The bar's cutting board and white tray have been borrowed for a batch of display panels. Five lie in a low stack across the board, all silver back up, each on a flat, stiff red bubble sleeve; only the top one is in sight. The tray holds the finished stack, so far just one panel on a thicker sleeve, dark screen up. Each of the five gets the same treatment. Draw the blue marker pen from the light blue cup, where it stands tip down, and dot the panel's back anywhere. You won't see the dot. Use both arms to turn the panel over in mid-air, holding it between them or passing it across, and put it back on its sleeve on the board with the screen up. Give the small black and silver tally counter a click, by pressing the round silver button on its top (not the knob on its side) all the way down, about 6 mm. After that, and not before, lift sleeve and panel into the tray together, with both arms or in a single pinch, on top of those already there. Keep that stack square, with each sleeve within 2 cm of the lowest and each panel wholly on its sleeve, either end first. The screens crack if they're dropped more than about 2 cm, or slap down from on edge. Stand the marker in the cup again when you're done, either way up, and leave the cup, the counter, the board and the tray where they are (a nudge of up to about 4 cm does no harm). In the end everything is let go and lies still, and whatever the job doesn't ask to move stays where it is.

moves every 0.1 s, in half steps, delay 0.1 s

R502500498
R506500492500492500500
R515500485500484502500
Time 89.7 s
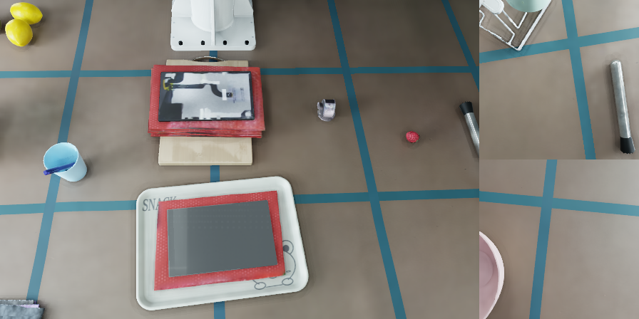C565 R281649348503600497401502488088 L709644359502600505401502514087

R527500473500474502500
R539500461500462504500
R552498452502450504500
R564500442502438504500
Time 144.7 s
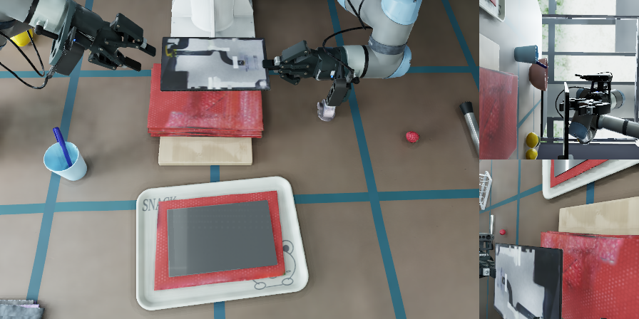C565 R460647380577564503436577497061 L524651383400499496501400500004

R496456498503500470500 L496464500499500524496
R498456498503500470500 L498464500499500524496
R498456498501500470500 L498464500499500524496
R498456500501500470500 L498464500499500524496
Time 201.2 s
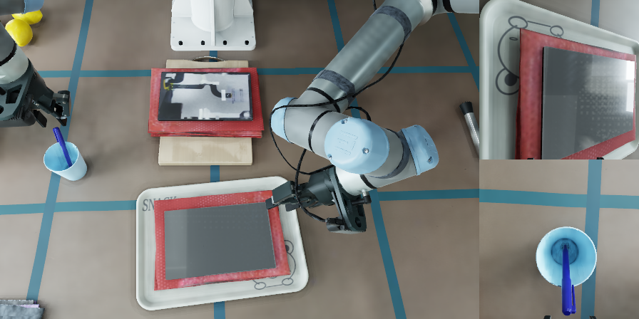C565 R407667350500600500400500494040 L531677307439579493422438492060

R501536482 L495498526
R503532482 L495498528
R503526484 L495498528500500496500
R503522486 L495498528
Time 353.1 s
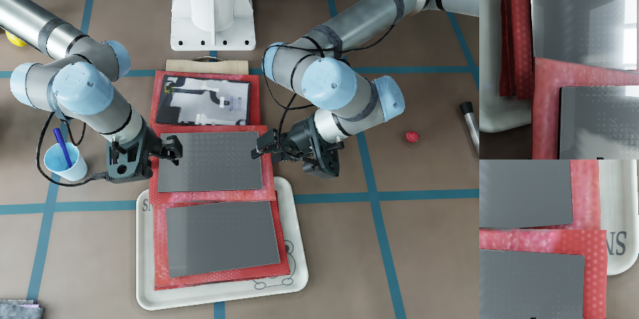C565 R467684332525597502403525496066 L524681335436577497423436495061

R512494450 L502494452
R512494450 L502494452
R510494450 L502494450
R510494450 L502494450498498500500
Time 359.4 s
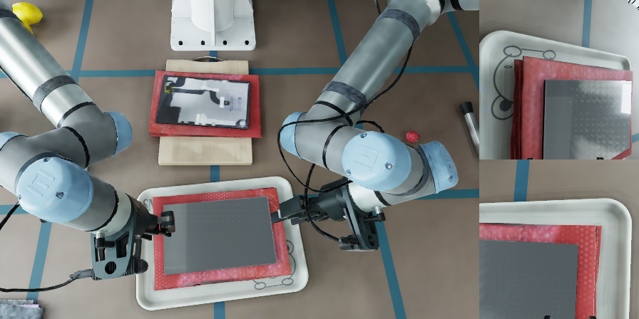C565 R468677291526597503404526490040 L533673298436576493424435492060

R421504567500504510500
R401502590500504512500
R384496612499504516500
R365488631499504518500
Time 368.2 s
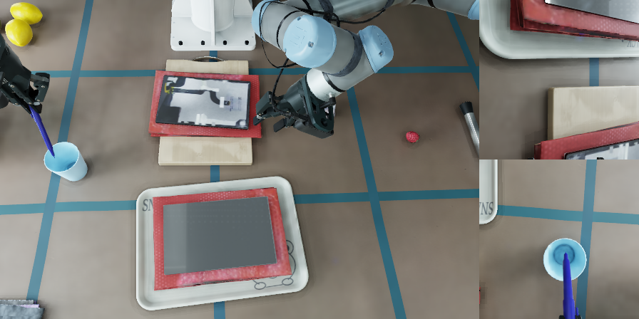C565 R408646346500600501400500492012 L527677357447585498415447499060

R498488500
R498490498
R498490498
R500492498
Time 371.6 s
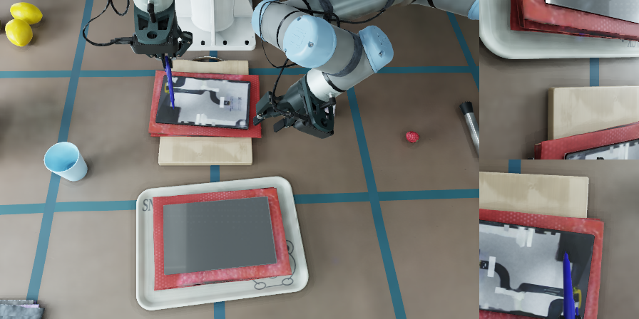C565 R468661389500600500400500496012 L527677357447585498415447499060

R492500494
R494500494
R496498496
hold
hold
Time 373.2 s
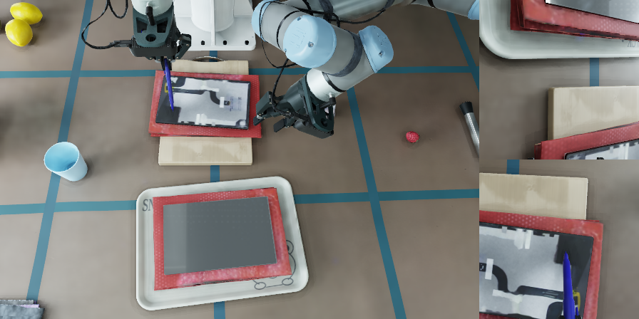C565 R467663388500600500400500496012 L527677357447585498415447499060

R498524500
R498522500
R498516500
R498512500
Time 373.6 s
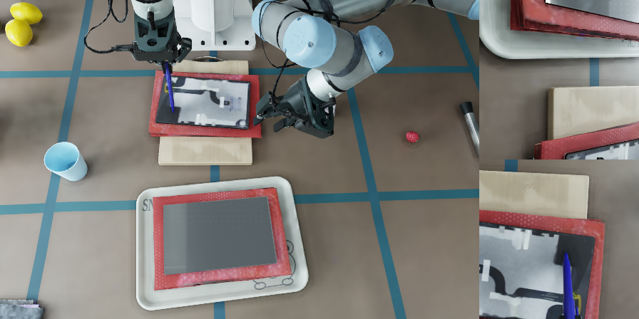C565 R467666388500600500400500496012 L527677357447585498415447499060

R498508500
R498506500
R498494500
R496482500
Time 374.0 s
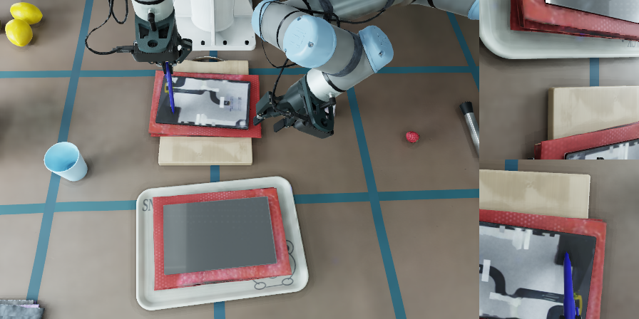C565 R468666388501600500400501496012 L527677357447585498415447499060

R496472500
R498462500
R500454498
R500452498
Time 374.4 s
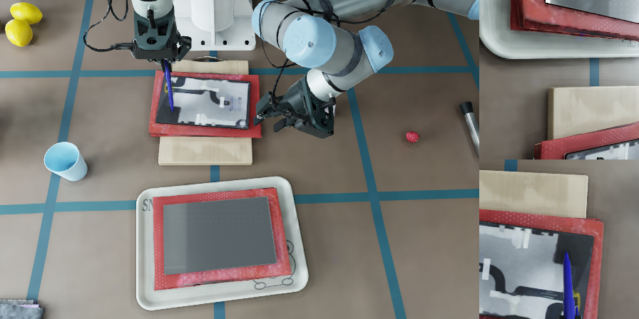C565 R467663388500600500400500496012 L527677357447585498415447499060

R500462498
R498474498
R498484498
R498490498
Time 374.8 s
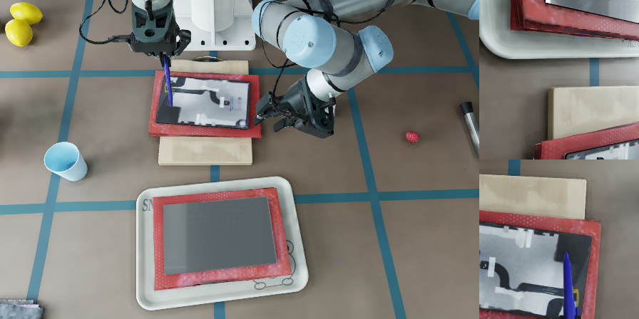C565 R467659388500600500400500496012 L527677357447585498415447499060

R500494498
R500496498
R500496498
hold
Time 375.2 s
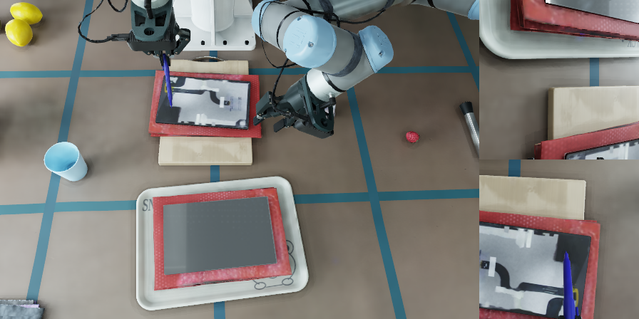C565 R467659388500600500400500496012 L527677357447585498415447499060

hold
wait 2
R485500483
R444498444502498504490
R384490388506496508490
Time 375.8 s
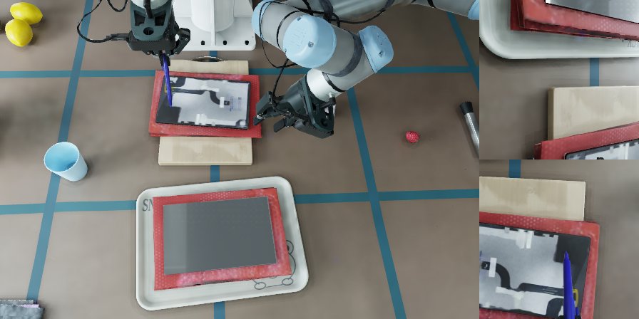C565 R466658387500600500400500496012 L527677357447585498415447499060

R318478333508496510490
R337480356508498508490
R296464336510500506490
R270448333512502500490
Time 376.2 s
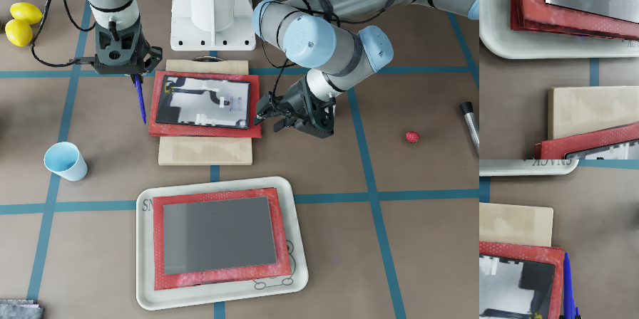C565 R448656369496600503400496495012 L527677357447585498415447499060

R311456369510502500490
R297444370510502496490
R310440391508504492490
R337446412506504492490
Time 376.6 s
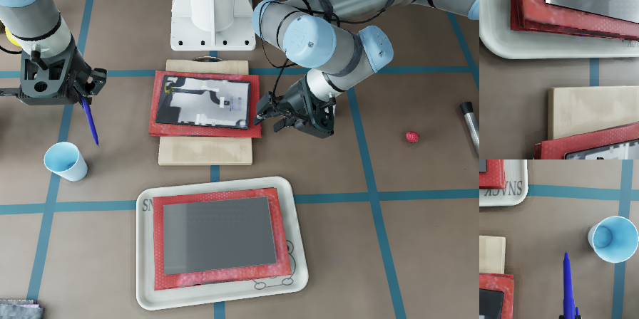C565 R424649352497600507400497495012 L527677357447585498415447499060

R382460440504502492490
R427476465
R461488483
R480496491
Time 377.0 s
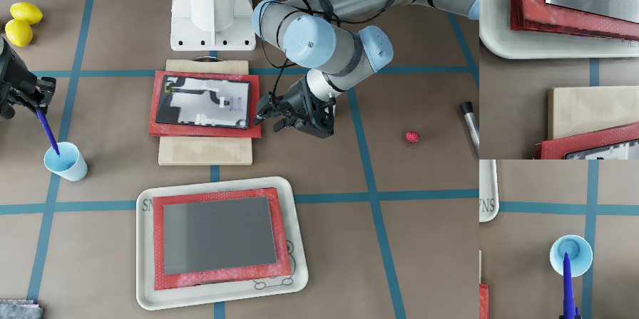C565 R410644345500600509400500496012 L527677357447585498415447499060

R490500496
R494502498
R496502500
hold
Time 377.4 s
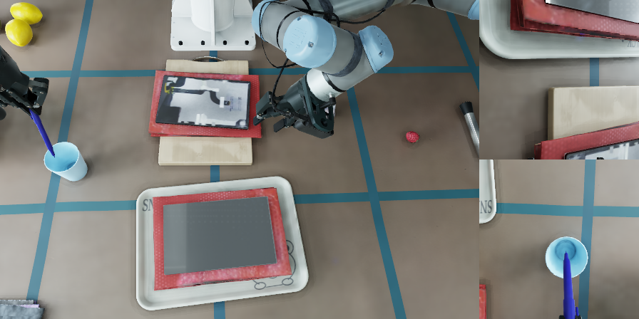C565 R409644344500600509400501496012 L527677357447585498415447499060

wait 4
R502512500 L500500510500500498500
R500524500 L499502520
R500534500 L497502528500502498500
R500542502 L497504536
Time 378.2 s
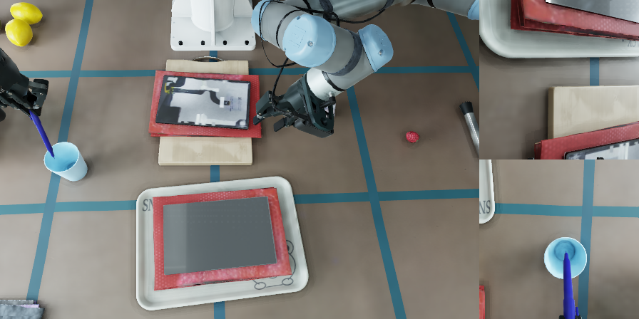C565 R409646344500600509400501496012 L526677358448585498415448499060

R500544502 L499504538500502496500
R500546502 L498504540
R500546502 L498504542
R500548500 L496506542500502496500
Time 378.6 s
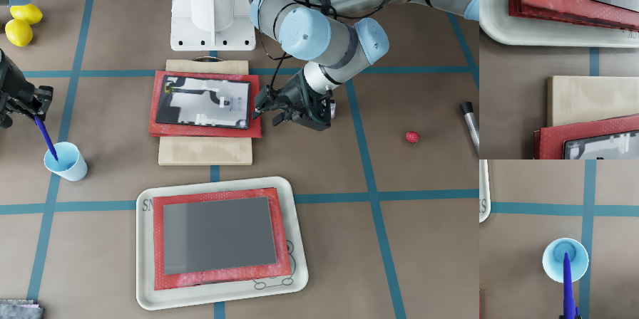C565 R409651344500600509400501496012 L526677363449586499414449500060

R500548500 L496506542
R500548500 L496506542
R500548502 L498504540500502498500
R502546502 L498504540500502498500
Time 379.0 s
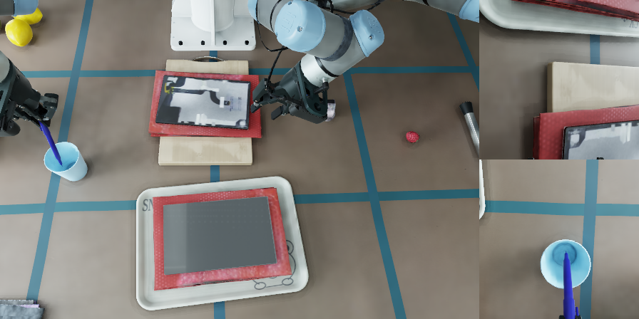C565 R408656344500600509400501496012 L525678368449586499414449500060

R502546502 L498504540500502496500
R502546502 L498504542
R502548502 L496504542500502496500
R500548502 L496504542
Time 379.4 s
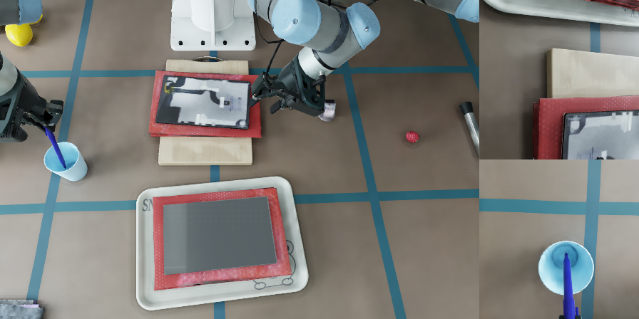C565 R409662344500600509400501496012 L525678372451587499413451501060

R500548502 L496504542500502496500
R500548502 L498506540
R500542502 L498506540500504496500
R502538502 L498506540
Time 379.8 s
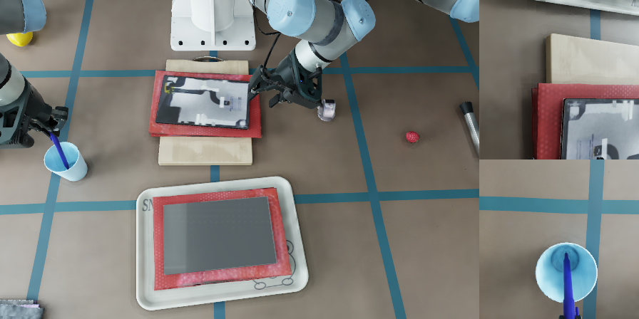C565 R408667344500600509400501496012 L524678377452588500412452502060

R502532500 L498504540
R502528500 L498504542
R500520500500500500540 L496504542
R500516502500500500540 L496504542500502498500
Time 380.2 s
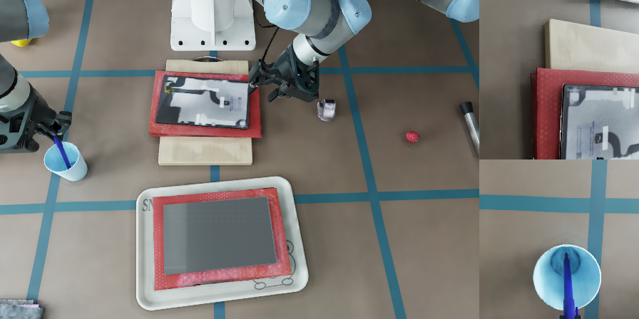C565 R409671344500600509400501496012 L524679382452588500412452503060

R500510502500500500540 L496504540
R500506502500500500540 L498504540500502496500
R502504502500500500540 L498504540
R502502502500500500540 L498504540
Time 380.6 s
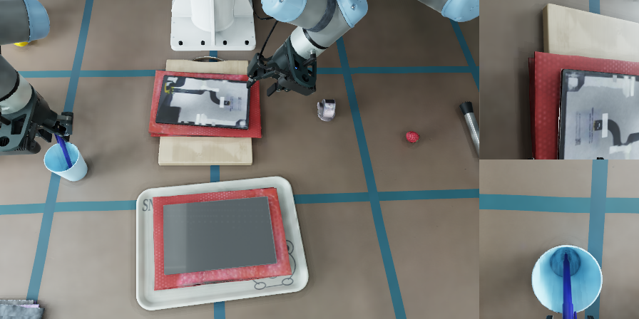C565 R408672344500600509400501496051 L523679386453588501412453503060

R502490502500500500529 L498504542500502496500
R500480500500500500529 L498504542
R500468500500500500522 L498504542
R500460500500500500509 L498504542500502496500
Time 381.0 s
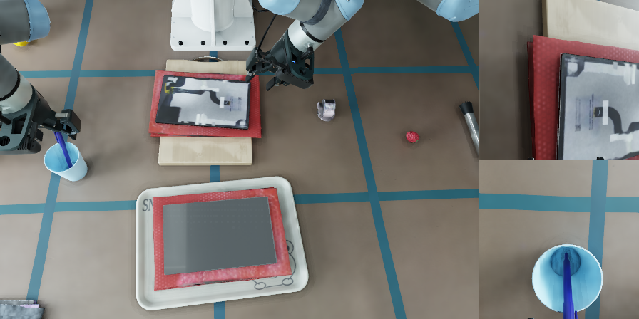C565 R409671345500600509400500496079 L523679391454589501411454504060

R500454498 L496504540
R502454498 L496504540
R502462498 L499504530
R502464498 L499504530500502498500
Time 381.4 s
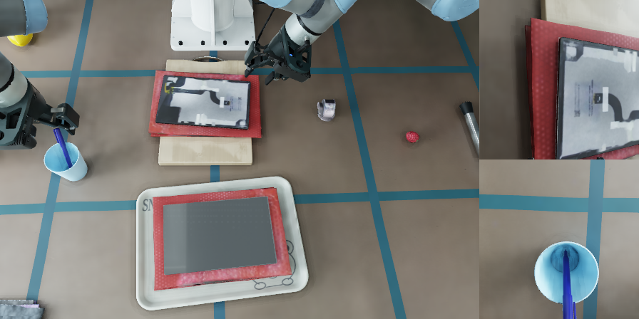C565 R408667345500600509400500496080 L523680396455590501411455505060

R500466498 L499504528
R500468498 L499504526
R500468496 L499504526500502498500
R500468496 L499502524
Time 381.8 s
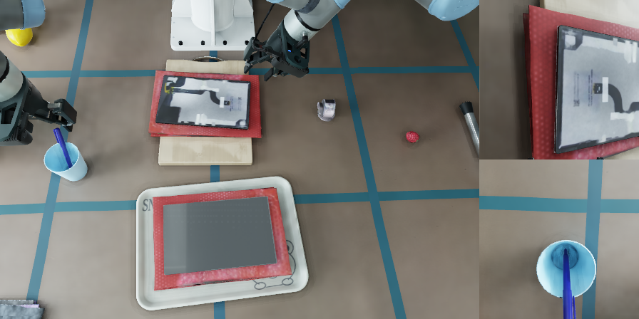C565 R408663345500600509400500496080 L522680399456590502410456505060

R500470496 L499502524
R500472498 L499502520
R500474498 L499502520500500498500
R502476498 L501502518
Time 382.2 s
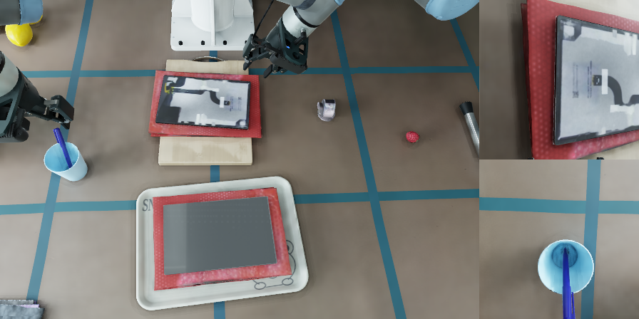C565 R408660345500600509400500496080 L522680401456590502410456506060

R502478498 L501502516
R502480498 L501502516
R500482498 L501502514502500498500
R500482498 L499502514
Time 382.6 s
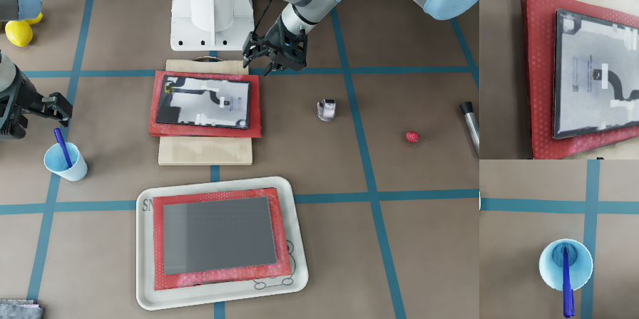C565 R409658345500600509400500496080 L522680403457590502410457505060

R500484498 L500502512
R500484498 L500502508
R500486498 L500502506
R500486498
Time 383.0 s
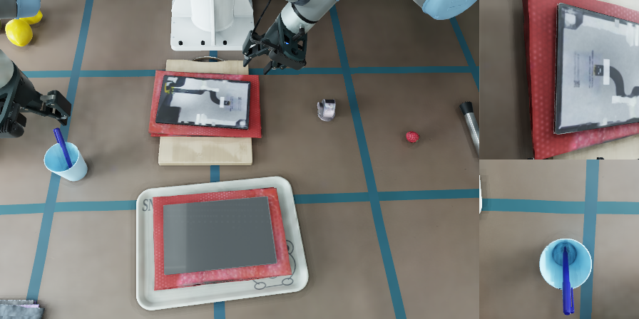C565 R408657345500600509400500496080 L522680404457590502410457505060

R500486498
R502486498
R502486496
R502486496
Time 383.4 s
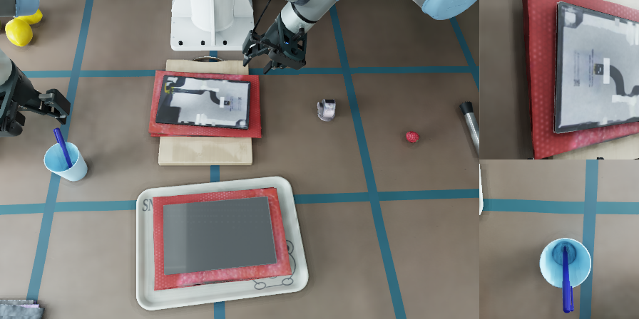C565 R408656345500600509400500496080 L522680404457590503410457505060

R500486496
R500488498
R500488498
R500488498
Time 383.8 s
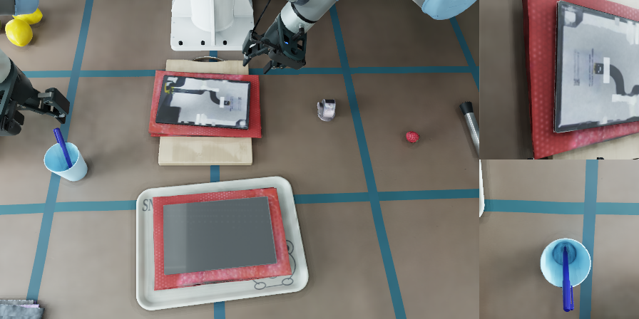C565 R408655344500600509400500496080 L522681404457590503410457505060

R500490498
R500492498
R500492498
R500494498
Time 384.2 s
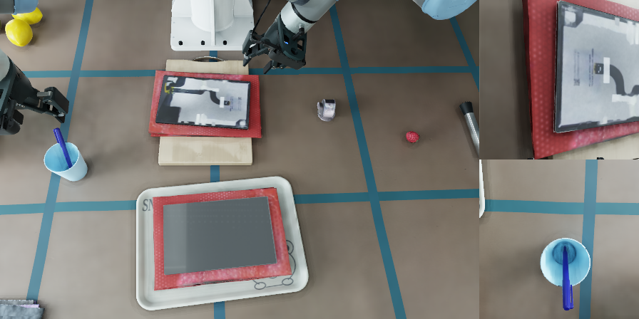C565 R408654345500600509400500496080 L522681404457590503410457505060

R502494498
R502496498
hold
hold
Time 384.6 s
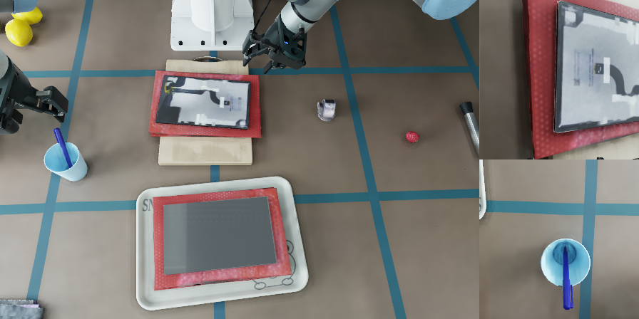C565 R409654344500600509400500496080 L522681404457590503410457505060

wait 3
R510510504
R543532518498500502500
R593564542494502500500
R649598572490504498500
R700624608486506493500
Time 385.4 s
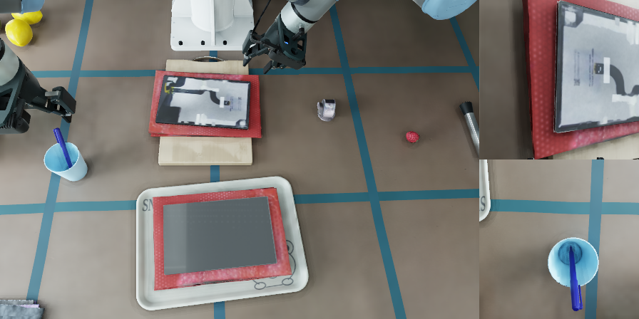C565 R415658347500600507400500497080 L522681404457590503410457505060

R669602594488506494500
R693608623488508488500
R705604648491510482500
R666580622493510484500
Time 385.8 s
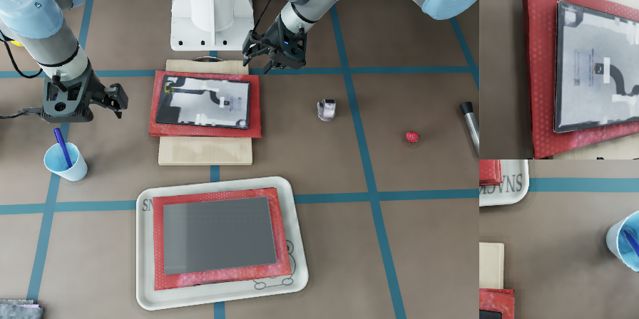C565 R438671360504600502400504499080 L522681404457590503410457505060

R671576641495512480500
R655564638497512478500
R630550621499512480500
R593536590501508486500
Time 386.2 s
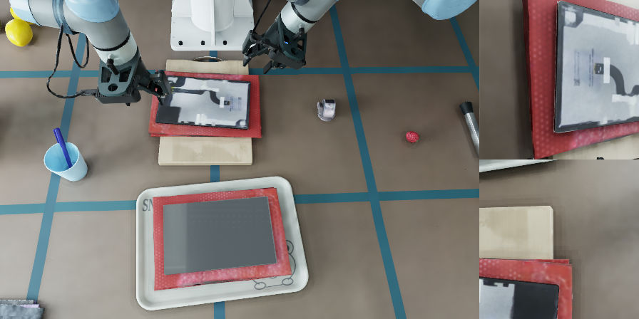C565 R458680376512599499401512504080 L522681404457590503410457505060

R558522558500506492500
R531512533
R515508519
R508504510
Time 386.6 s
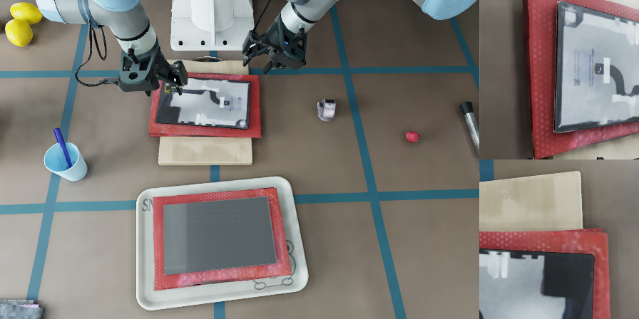C565 R465682382515599499401515506080 L522681404457590503410457505060

R504504506
R502502504
hold
hold
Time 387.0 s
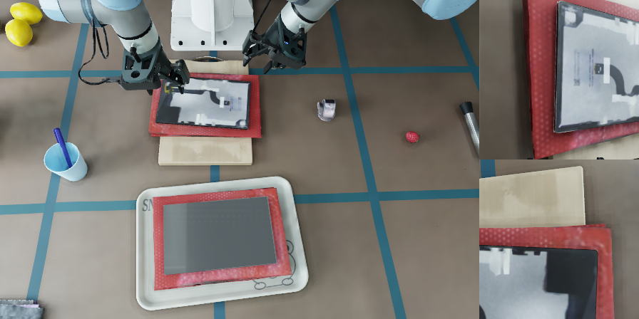C565 R465683383515599499401516506080 L522681404457590503410457505060

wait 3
R498506498 L500508500
R498514498 L500516500
R498520498 L500524500
R498526500 L500532500
R498528500 L500534502
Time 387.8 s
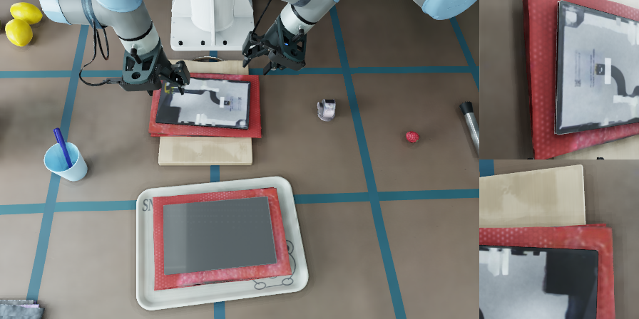C565 R465684383516599499401516506080 L522682404457590502410457505060

R498530502 L500536502
R498528500 L500536502
R498528500 L500534502
R500524500 L498532502
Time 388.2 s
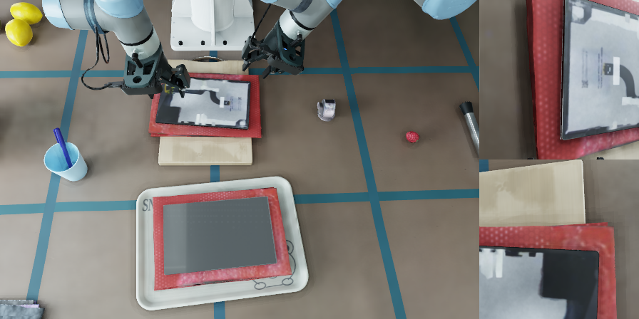C565 R465688383516599499401516506080 L522686404457590502410457505060

R500522500 L498528502
R506516500 L492522504
R510510500 L486514503
R518504501 L482510503
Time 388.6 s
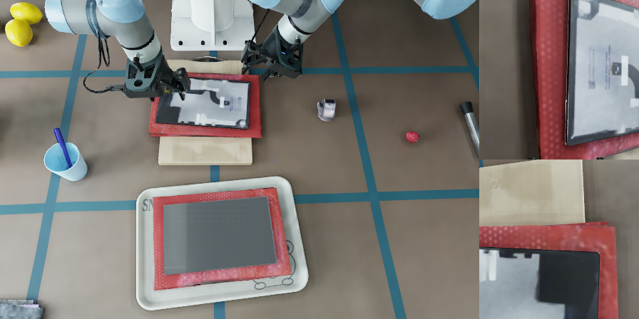C565 R465690383515599499401515506080 L521689404458591503410457505060

R524502499 L478504503
R532500499 L482502503
R538500497 L486502501
R542500498 L492502502
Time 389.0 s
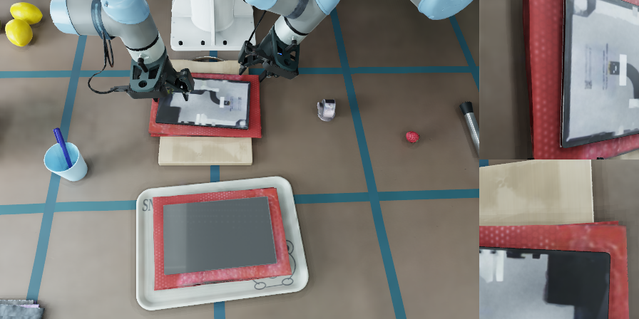C565 R468690383516599499401516506080 L519689404457590502410457505060

R540500498 L496502502
R542500498 L496502502
R542500498 L496500502
R544500498
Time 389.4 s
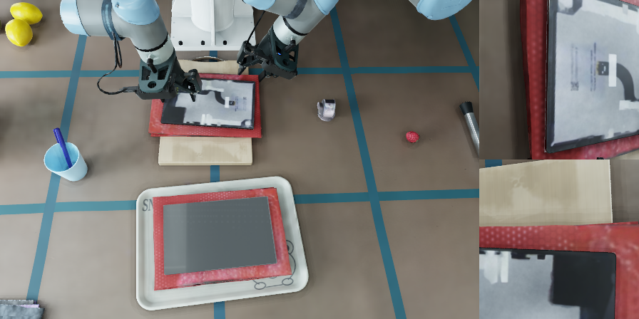C565 R473690382515599499401516506081 L519690404458591503410458505060

R548500498
R548500498
R544500500
R534500499
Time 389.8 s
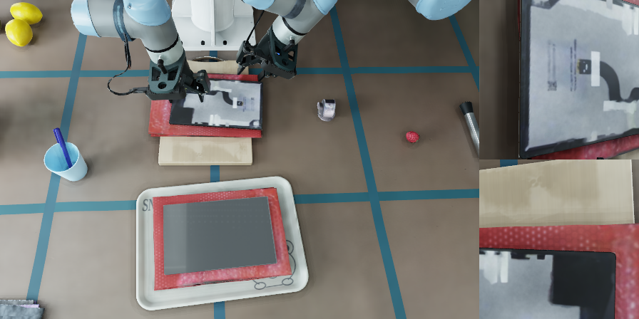C565 R479690382515599499401516506081 L518690405457590503410457505060

R522500501
R512500500
R506500500
L510500500
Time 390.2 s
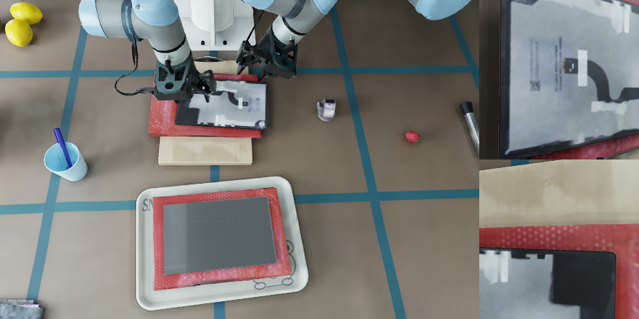C565 R481690382515599499401516506081 L518689405457590503410457505060

L520500499
L528500499
L534500497
L538500495
L538500495
